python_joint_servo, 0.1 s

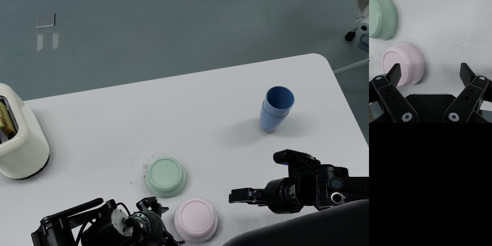R joints 35 -46 25 116 -45 12 -44, 277 -134 86, 26 43 -87, -16 -87 -47, 87. L joints -49 30 -8 -107 -57 43 1, 258 49 57, 12 -48 -87, 97 24 0, 87. Camera 87 60 914, 46 -10 -88, -21 -98 0
right.servo_j([0.610, -0.810, 0.429, 2.021, -0.790, 0.201, -0.772])
right.gripper.move(0.087)
left.servo_j([-0.849, 0.529, -0.143, -1.864, -0.988, 0.756, 0.019])
left.gripper.move(0.087)

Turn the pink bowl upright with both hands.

right.servo_j([0.716, -0.756, 0.216, 2.073, -0.740, -0.017, -0.775])
